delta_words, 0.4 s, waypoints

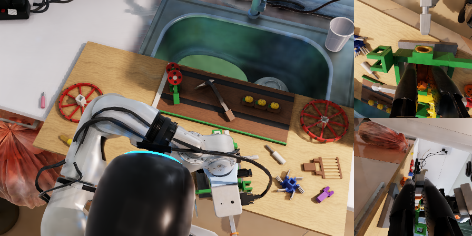R 113 770 141, -90 16 40, -18 -98 -1, 9. L 99 766 264, 19 98 3, -98 19 -10, 14. Camera 860, 0 88 47, 100 0 0

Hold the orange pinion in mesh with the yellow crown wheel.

R left 2 down 1 away 9 cw 1 tipleft 1 close 9 L close 14
